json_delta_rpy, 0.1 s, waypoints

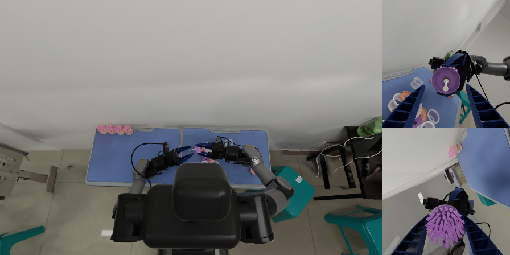R 325 -32 217, 18 98 -10, -42 -1 -91, 50. L 314 6 211, 33 -93 14, -75 -17 64, 67. Camera 19 -4 1364, 36 0 -93, -1 -100 -1

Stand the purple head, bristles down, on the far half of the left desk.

{"right": {"position": {"x": 0.6, "y": -0.4, "z": -1.0}, "rotation": {"roll": -0.5, "pitch": -0.2, "yaw": 0.3}, "grip": 0.08}, "left": {"position": {"x": 3.0, "y": -8.1, "z": 2.5}, "rotation": {"roll": -0.1, "pitch": -0.1, "yaw": 0.4}}}
